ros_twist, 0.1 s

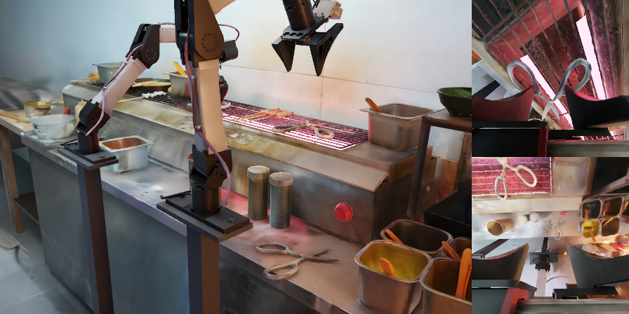R 267 -337 439, 47 -1 -88, -2 -100 0, 87. L 473 265 233, 15 31 -94, 88 -48 -1, 69. Camera -578 -1022 575, 64 70 -32, 74 -68 0

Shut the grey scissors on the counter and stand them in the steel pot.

right_twist: {linear: {x: 0.000, y: 0.000, z: 0.000}, angular: {x: 0.00, y: 0.00, z: 0.00}}
right_gripper: {position: 0.087}
left_twist: {linear: {x: -0.001, y: -0.003, z: -0.005}, angular: {x: -0.04, y: 0.00, z: 0.00}}
left_gripper: {position: 0.048}
